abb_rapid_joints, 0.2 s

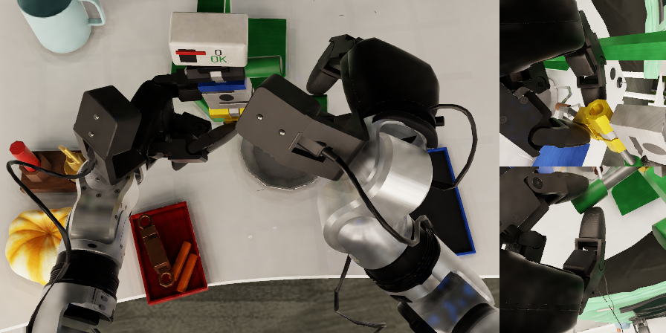R joints -32 -3 31 -18 -112 69 70, 317 -60 226, 28 33 -90, 95 -25 20, 16, tips 4 72 129, 2 96 125, -44 44 62. L joints -31 22 -27 34 -35 -1 -18, 338 21 181, -23 -97 -4, -97 23 0, 17, tips 17 -70 128, 17 -90 131, -33 -36 59. Camera 65 55 777, 34 -6 -94, -18 -98 0
T_ROB_R: MoveAbsJ [-32.1,-3.0,30.5,-18.5,-111.9,69.0,70.0], vmax, fine, tool0;
T_ROB_R: g_MoveTo 15.6;
T_ROB_R: Set_thumb [4.0,71.7,129.3];
T_ROB_R: Set_index [2.5,95.5,124.5];
T_ROB_R: Set_middle [-43.6,44.4,62.1];
T_ROB_L: MoveAbsJ [-30.9,22.4,-26.5,33.9,-35.3,-0.7,-18.0], vmax, fine, tool0;
T_ROB_L: g_MoveTo 17.0;
T_ROB_L: Set_thumb [17.4,-69.5,128.2];
T_ROB_L: Set_index [16.6,-90.3,131.0];
T_ROB_L: Set_middle [-32.7,-36.3,58.9];

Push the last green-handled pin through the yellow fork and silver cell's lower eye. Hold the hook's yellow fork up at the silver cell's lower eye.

T_ROB_R: MoveAbsJ [-32.2,-3.1,30.6,-18.5,-111.9,69.0,70.2], vmax, fine, tool0;
T_ROB_R: g_MoveTo 0.0;
T_ROB_R: Set_thumb [4.0,71.9,129.2];
T_ROB_R: Set_index [2.4,95.6,124.6];
T_ROB_R: Set_middle [-43.6,44.4,62.0];
T_ROB_L: MoveAbsJ [-30.9,22.4,-26.5,34.0,-35.3,-0.7,-18.0], vmax, fine, tool0;
T_ROB_L: g_MoveTo 0.0;
T_ROB_L: Set_thumb [17.4,-69.8,128.1];
T_ROB_L: Set_index [16.6,-90.4,131.1];
